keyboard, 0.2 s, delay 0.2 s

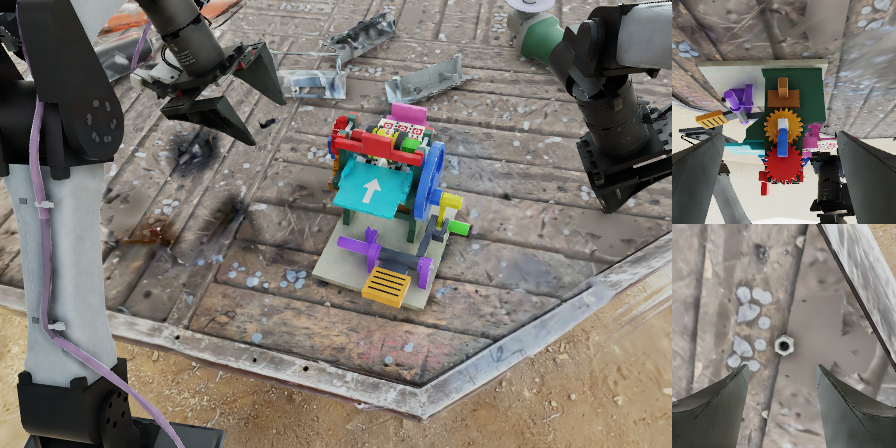R 345 519 450, 54 84 -4, -8 0 -100, 50. L -135 405 515, 32 94 -13, 39 0 92, 85. Camera 558, -6 78 62, 100 8 0

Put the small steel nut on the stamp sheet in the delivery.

R> d7 f11 s1 x1
